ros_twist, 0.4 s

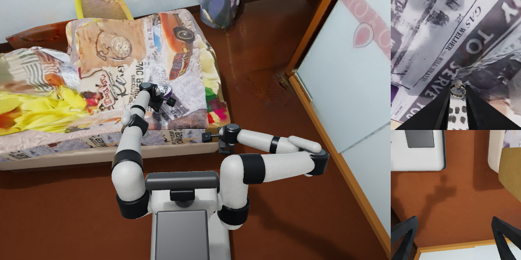R 294 -180 118, -4 0 -100, 100 -2 -4, 89. L 563 162 29, -13 2 -99, -95 29 13, 18. Camera -156 -25 1171, 45 -2 -89, -3 -100 0

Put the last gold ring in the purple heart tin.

right_twist: {linear: {x: 0.000, y: 0.000, z: 0.000}, angular: {x: 0.00, y: 0.00, z: 0.00}}
right_gripper: {position: 0.090}
left_twist: {linear: {x: 0.003, y: -0.005, z: 0.052}, angular: {x: 0.00, y: -0.01, z: 0.00}}
left_gripper: {position: 0.014}
